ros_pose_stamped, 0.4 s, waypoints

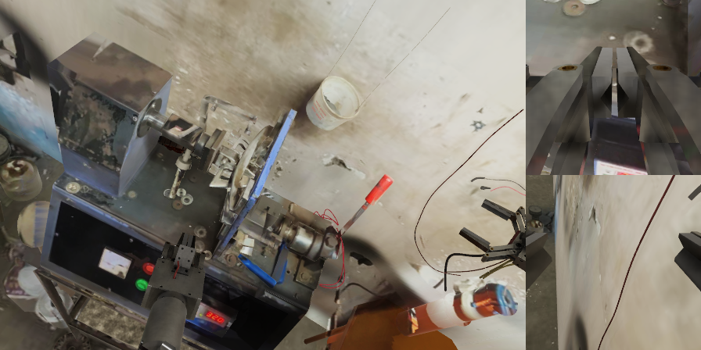R 250 -475 133, 92 0 -38, 14 -94 32, 82. L 581 74 25, 48 -58 -66, -77 -63 0, 3. Camera 421 314 745, 22 -54 -81, -61 -72 31
right_pose: {position: {x: 0.2503, y: -0.4746, z: 0.1333}, orientation: {x: 0.818, y: 0.148, z: 0.547, w: 0.098}}
right_gripper: {position: 0.0817}
left_pose: {position: {x: 0.5808, y: 0.0739, z: 0.0248}, orientation: {x: 0.823, y: -0.390, z: 0.373, w: 0.177}}
left_gripper: {position: 0.0029}

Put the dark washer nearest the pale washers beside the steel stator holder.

right_pose: {position: {x: 0.2505, y: -0.4744, z: 0.1333}, orientation: {x: 0.818, y: 0.148, z: 0.548, w: 0.098}}
left_pose: {position: {x: 0.5246, y: 0.0773, z: 0.0492}, orientation: {x: 0.801, y: -0.439, z: 0.357, w: 0.196}}
left_gripper: {position: 0.0004}
